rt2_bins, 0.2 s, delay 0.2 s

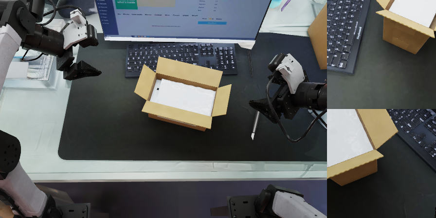R 271 -274 244, 47 52 -71, 73 -68 -1, 92. L 387 154 249, 10 -70 -70, -99 -13 -1, 93. Camera -5 -3 813, 39 -3 -92, -5 -100 1

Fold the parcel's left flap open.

1 128 128 128 128 128 128 0 128 128 128 128 128 128 1
